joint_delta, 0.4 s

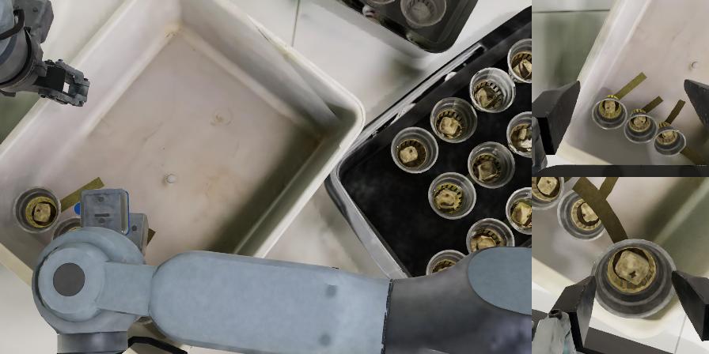R joints -10 77 -78 107 133 -10 79, 181 56 162, 1 0 -100, 42 -91 0, 57. L joints 35 -33 25 -111 -136 28 -79, 348 243 215, 4 1 -100, 25 -97 0, 77. Camera 191 -98 1189, 17 7 -98, 39 -92 0

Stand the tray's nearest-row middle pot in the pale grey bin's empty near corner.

R456520455391441488416488 L500500500500500500500499
